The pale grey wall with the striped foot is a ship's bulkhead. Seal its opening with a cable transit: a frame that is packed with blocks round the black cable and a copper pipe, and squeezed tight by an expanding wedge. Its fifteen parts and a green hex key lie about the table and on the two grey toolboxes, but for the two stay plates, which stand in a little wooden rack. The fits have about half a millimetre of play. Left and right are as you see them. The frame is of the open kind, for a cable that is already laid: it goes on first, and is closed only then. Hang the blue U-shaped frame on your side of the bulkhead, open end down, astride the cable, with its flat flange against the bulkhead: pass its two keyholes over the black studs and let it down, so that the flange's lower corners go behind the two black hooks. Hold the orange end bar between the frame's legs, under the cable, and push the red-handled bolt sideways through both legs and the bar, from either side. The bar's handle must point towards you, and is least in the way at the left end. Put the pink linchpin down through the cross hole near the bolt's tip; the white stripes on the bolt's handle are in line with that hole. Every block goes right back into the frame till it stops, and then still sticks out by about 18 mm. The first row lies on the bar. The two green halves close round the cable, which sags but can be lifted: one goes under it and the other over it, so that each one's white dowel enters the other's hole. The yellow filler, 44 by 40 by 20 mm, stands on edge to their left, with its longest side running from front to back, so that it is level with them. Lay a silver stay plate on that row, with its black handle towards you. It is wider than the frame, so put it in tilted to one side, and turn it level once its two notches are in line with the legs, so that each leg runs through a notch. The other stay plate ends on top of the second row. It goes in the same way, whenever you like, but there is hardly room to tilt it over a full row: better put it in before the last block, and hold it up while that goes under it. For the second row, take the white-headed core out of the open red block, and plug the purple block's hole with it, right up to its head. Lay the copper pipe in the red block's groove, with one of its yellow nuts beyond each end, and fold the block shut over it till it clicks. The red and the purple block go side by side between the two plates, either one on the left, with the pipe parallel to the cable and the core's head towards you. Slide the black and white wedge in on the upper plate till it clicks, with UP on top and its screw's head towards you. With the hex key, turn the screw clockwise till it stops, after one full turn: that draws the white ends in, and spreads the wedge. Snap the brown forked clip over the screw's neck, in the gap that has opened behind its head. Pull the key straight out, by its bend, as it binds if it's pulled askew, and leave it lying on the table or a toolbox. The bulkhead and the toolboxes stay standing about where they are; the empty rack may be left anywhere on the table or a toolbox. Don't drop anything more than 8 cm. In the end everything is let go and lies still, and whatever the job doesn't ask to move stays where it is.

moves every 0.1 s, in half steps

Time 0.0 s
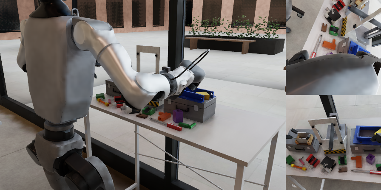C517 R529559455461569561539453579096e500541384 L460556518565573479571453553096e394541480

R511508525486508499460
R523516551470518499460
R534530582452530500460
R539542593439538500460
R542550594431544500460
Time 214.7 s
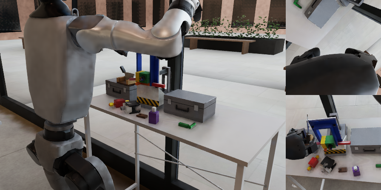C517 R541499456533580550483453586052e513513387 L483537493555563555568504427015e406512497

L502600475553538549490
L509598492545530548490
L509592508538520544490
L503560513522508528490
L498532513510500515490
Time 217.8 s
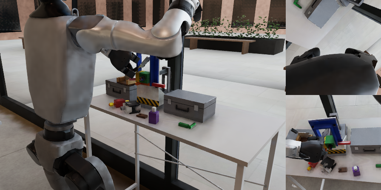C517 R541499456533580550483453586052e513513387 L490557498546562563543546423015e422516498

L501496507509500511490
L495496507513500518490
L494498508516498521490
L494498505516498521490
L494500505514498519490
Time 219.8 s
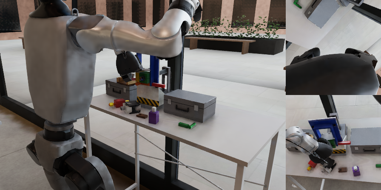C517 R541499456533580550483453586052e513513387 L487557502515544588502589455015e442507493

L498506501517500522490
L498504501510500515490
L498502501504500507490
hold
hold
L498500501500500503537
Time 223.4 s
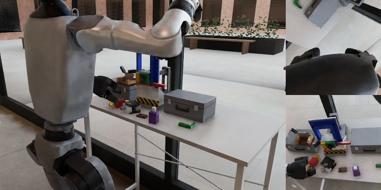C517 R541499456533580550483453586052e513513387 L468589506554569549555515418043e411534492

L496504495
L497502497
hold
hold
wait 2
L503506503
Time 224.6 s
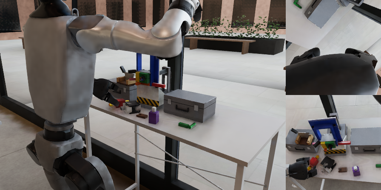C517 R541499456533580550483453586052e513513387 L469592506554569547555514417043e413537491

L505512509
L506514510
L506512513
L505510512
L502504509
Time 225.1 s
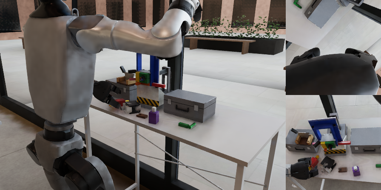C517 R541499456533580550483453586052e513513387 L470595507554570547555514417043e417539489

L501500507
L501498504
L501498504
L501498504
L501500504
L501500504
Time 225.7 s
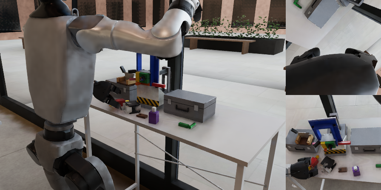C517 R541499456533580550483453586052e513513387 L470595508554569548555514418043e417540489

hold
hold
L503498500500502500460
L503498500500502500460
L502500499500502500467
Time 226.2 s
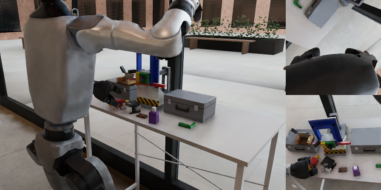C517 R541499456533580550483453586052e513513387 L470595508554569548555514418029e417540489

L499500498500502500474
L499500498500502500475
L499500498500500500475
hold
hold
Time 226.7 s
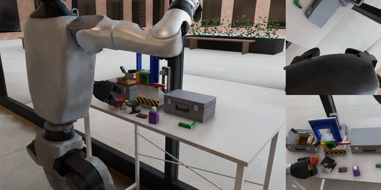C517 R541499456533580550483453586052e513513387 L470595508554569548555514418029e417539489

hold
hold
hold
L498484494
L495466491
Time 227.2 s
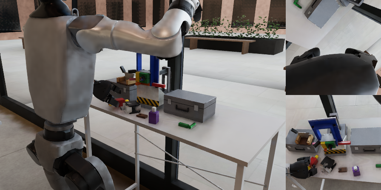C517 R541499456533580550483453586052e513513387 L469593509553569549556515418029e415538490

L504436465499490496490
L521416436496480490490
L536396410497470487490
L545392400498466489490
L551386400499466493490
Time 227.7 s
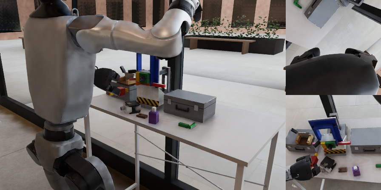C517 R541499456533580550483453586052e513513387 L473576495543568559572514432029e407530493

L555384407500466494490
L563380426499470496490
L569384440497472497490
L567400468497478500490
L563420487497482500490
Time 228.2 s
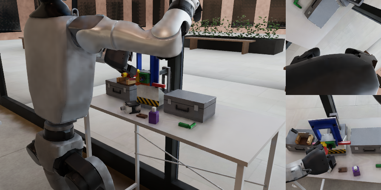C517 R541499456533580550483453586052e513513387 L487553482531568567584513447029e420528495

L537454503499488498490
L520478504499492498490
L505490506
L507488502
L507486502
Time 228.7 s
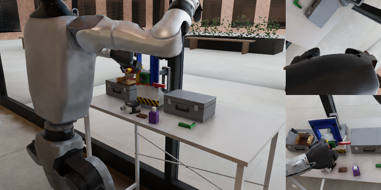C517 R541499456533580550483453586052e513513387 L490550483527569567586514451029e425527495

L507486502500500494490
L506490500
L503494500
L502496499
hold
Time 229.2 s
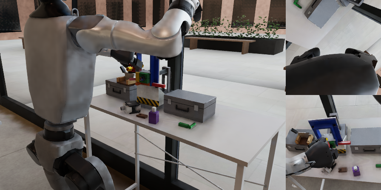C517 R541499456533580550483453586052e513513387 L491549483528569567586513451029e425527495

hold
hold
L505500503
L509502508
L512504511
L511506512500500503490
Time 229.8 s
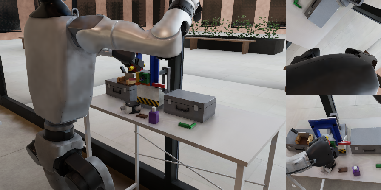C517 R541499456533580550483453586052e513513387 L492549484529568568586512451029e426527495

L511506512
L511506512
L511506512500500503490
L511504512
L512504514
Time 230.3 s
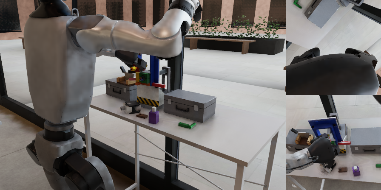C517 R541499456533580550483453586052e513513387 L495550486528568568586513451029e427526495

L512506514498500504490
L512506514
L511504512
L511504512
L511502512
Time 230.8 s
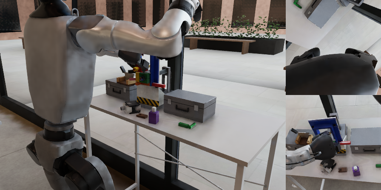C517 R541499456533580550483453586052e513513387 L497550489528568568586515450029e428525495

L510502515
L510500515
L510500515
L512500514
L509502511
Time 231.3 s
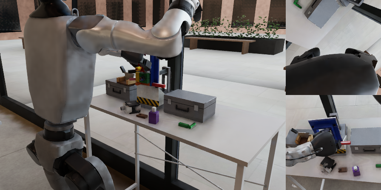C517 R541499456533580550483453586052e513513387 L499551491528568568585515450029e430525495

L509504508
L511506506
L512506505
L511510506
L508512506
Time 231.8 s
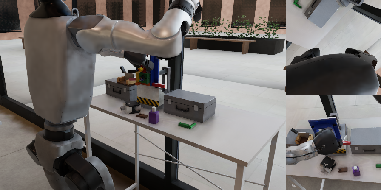C517 R541499456533580550483453586052e513513387 L501552492527568568586514451029e431525495

L509510508
L512504508
L510502505
L506502500
L500500500500500500490
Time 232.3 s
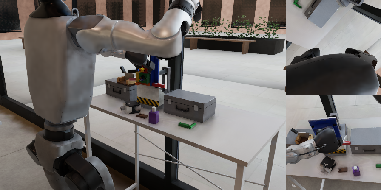C517 R541499456533580550483453586052e513513387 L503552494527568568586515451029e432525494

hold
L499500498
L497500497
hold
L499500498500500500519
L499502498500500500519
L499502498500500500516
L499502498498500501511
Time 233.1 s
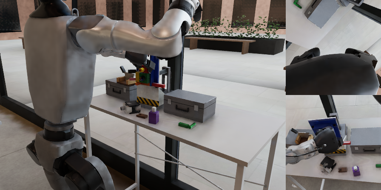C517 R541499456533580550483453586052e513513387 L503552494527568568586514451036e432525494

L498504501498500501508
L498502501498500501506
L498502501498500501505
L498502501498500501505
L498502501500500500505
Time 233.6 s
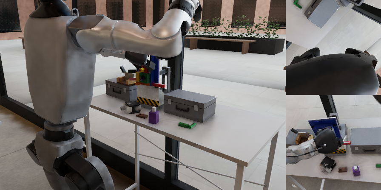C517 R541499456533580550483453586052e513513387 L502552494528568568586514451038e432525494

L493488492500500500505
L488476486500498500505
L484466479499498498505
L486458478
L485458489491494492500
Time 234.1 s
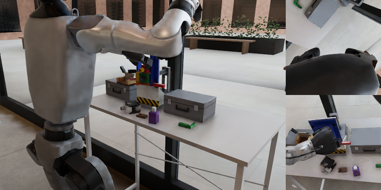C517 R541499456533580550483453586053e513513387 L499548491526568568587515452039e430523496

L483456499485490489500
L484456509483486486500
L482460510483486486500
L482458516481484485500
L480456520478482484500
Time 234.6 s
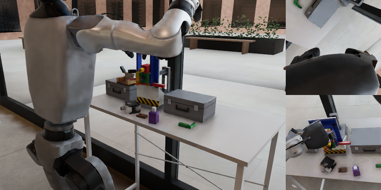C517 R541499456533580550483453586053e513513387 L496539494526574563592501461039e425521497

L471438546469470477500
L464424568460460469500
L461438598453448467500
L463460609450444467500
L463508619451440474500
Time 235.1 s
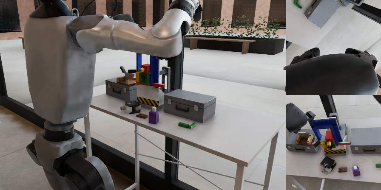C517 R541499456533580550483453586053e513513387 L488529511523586546597476497039e418520498

L462542624452438481500
L462572618456440486500
L461584614458440489500
L460592609461442489500
L459594608462440490500
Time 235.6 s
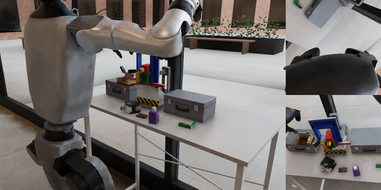C517 R541499456533580550483453586053e513513387 L481545535516596524585474546039e420526496

L458588592468446491500
L461578577473454494500
L474542549486472496500
L487516525494488500500
L495500507
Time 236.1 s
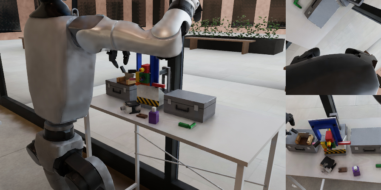C517 R541499456533580550483453586053e513513387 L475557547515598513568480570039e427528495

L503496500
L503494500
L503494500
L503494500
L503496500
hold
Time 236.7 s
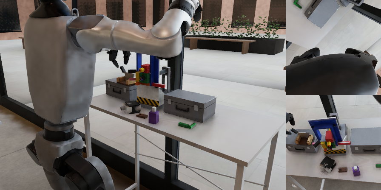C517 R541499456533580550483453586053e513513387 L475557547515598514569480569039e427528495

hold
hold
hold
L501506502502500499485
L503512503502502499485
L501516504502502499490
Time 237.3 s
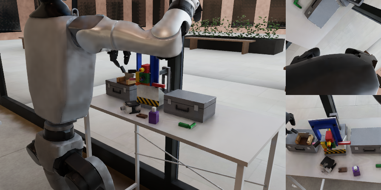C517 R541499456533580550483453586053e513513387 L476557548516598515570478568031e427528495

L501520504500500500495
L501514502
L501516502
L501516502
L500522503
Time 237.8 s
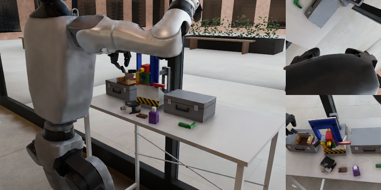C517 R541499456533580550483453586053e513513387 L476560548517597516570477568029e429528494

L500522503
L500516500
L497510500
L499506498
L499506498
L499506498
L499506498
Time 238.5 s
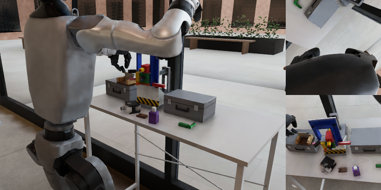C517 R541499456533580550483453586053e513513387 L476562549516597516570477568029e430528494

L499504498
hold
hold
L500502500500500500473
L500502500500502500473
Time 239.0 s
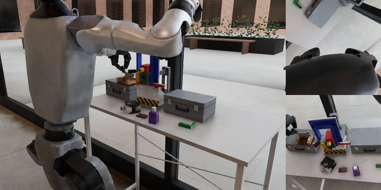C517 R541499456533580550483453586053e513513387 L476562549516597516570478568019e430528494

L500502500500502500483
L500502500500500500489
L497502500500500500489
L497502500500500500489
L500500500
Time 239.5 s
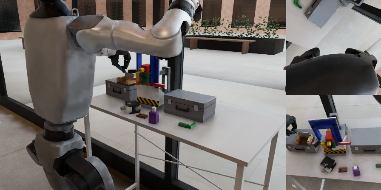C517 R541499456533580550483453586053e513513387 L476562549516597516570477568015e430528494

hold
L500490500
L500478500
L500466500
L502462499
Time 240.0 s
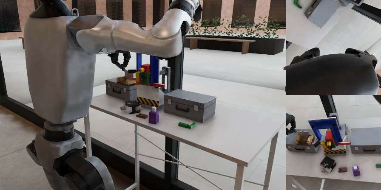C517 R541499456533580550483453586053e513513387 L476560549516598515570478568014e429528494

L503462500
L503460500
L501470502
L503478503
L505486503
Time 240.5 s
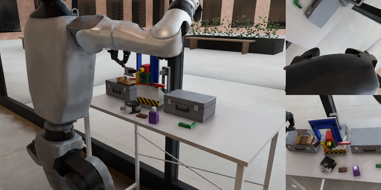C517 R541499456533580550483453586053e513513387 L476555548515598515570479568014e427527495

L503486503
L503488503
L503488503
L503492503
L501494502
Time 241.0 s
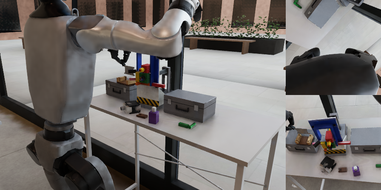C517 R541499456533580550483453586053e513513387 L476554548516598515570478568014e427526495

hold
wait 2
L511482488514510509490
L520466474529522518490
L533448455546536529490
L538442443554544535490
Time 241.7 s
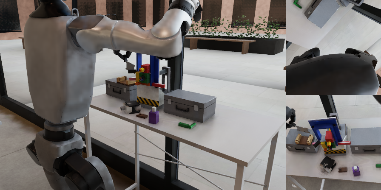C517 R541499456533580550483453586053e513513387 L480547544510595531581475553014e425525496

L540438436558548539490
L540434436561550537490
L536436432560552535490
L532440430560554535490
L524444424559554534490
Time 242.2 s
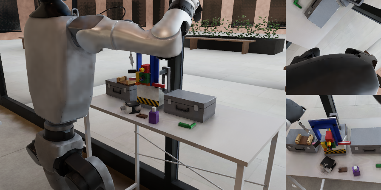C517 R541499456533580550483453586053e513513387 L487533531506577564598483512014e422518498

L518448420559554534490
L507462414556556534490
L503472410556556534490
L497492402555556532490
L497502396555558532490
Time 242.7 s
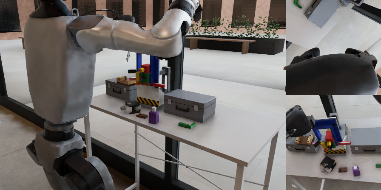C517 R541499456533580550483453586053e513513387 L489525513523548585594512468014e417510499

L500516391555558529490
L505522387555560526490
L516538385555562524490
L525548385555562521490
L531558401547556515490
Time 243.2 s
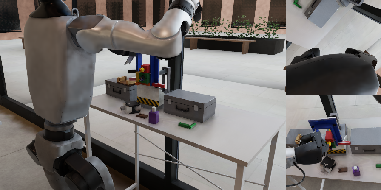C517 R541499456533580550483453586053e513513387 L492531484561518577562550440014e421509499

L529558421542546511490
L518538460524526506490
L508522488511508504490
L501506507e503494500
L501504504e503494500
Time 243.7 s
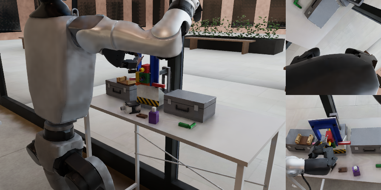C517 R541499456533580550483453586053e513513387 L494537476573510568550561438014e427512498

L501504504
L501506504
L503502503
hold
hold
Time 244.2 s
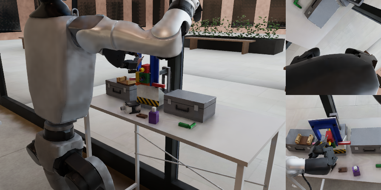C517 R541499456533580550483453586053e513513387 L494537477572510569550560438014e427511498

hold
hold
L502500506
L506500510
L509500513498500501490
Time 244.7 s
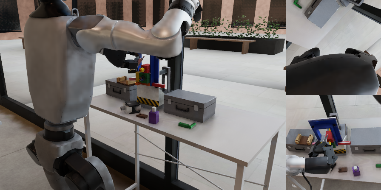C517 R541499456533580550483453586053e513513387 L495537478572511569551560438014e427511498

L508500515497498503490
L506500510
L508498512e504482499
L509498513501500502490e507478499
L508502515
